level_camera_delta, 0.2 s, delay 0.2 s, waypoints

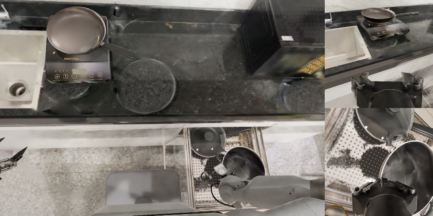R 411 1046 14, 30 94 15, 80 -34 49, 2. L -445 753 121, 29 61 74, 94 -3 -34, 88. Camera 846, 8 94 33, 100 -9 0

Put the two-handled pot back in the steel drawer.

R494523488501498501498
